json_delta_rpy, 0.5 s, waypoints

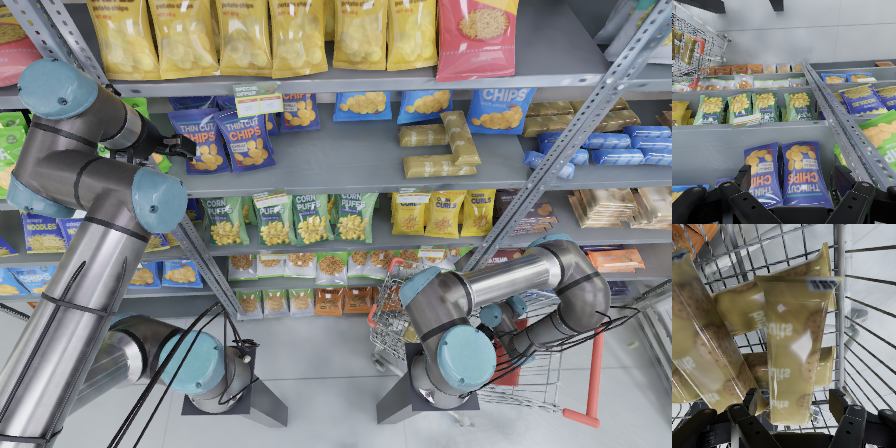R 194 -564 -677, -33 41 -85, -61 -78 -14, 76. L 366 331 309, 45 -2 -89, 2 100 -1, 88. Camera -160 -4 877, 53 -1 -85, -2 -100 1

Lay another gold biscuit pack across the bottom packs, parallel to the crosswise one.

{"right": {"position": {"x": 0.5, "y": 4.1, "z": -24.0}, "rotation": {"roll": -0.3, "pitch": 0.7, "yaw": -0.6}, "grip": 0.67}}
